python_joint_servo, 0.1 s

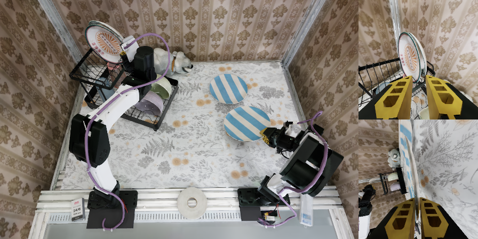R joints -42 81 33 -36 -62 5, 248 -332 90, 61 62 -49, -35 -34 -87, 5. L joints -25 103 85 6 -57 -15, 510 226 333, 84 54 -11, 55 -83 10, 23. Camera -162 8 948, 50 2 -87, -1 -100 -3
right.servo_j([-0.731, 1.409, 0.572, -0.637, -1.076, 0.094])
right.gripper.move(0.005)
left.servo_j([-0.433, 1.791, 1.491, 0.112, -0.998, -0.257])
left.gripper.move(0.023)

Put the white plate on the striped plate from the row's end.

right.servo_j([-0.734, 1.414, 0.574, -0.646, -1.084, 0.088])
right.gripper.move(0.000)
left.servo_j([-0.431, 1.800, 1.468, 0.066, -0.979, -0.254])
left.gripper.move(0.022)
